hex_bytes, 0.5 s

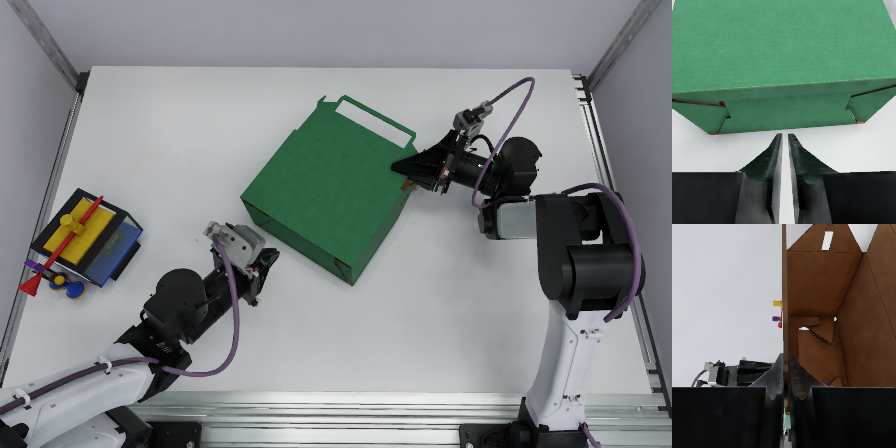R 117 724 444, -91 2 41, 6 100 7, 3. L -104 742 283, 60 23 77, 79 0 -62, 0. Camera 860, 0 91 42, 100 0 0

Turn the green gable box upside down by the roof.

7516F78377D67636DDFFF88A5CE610A506C96358DF
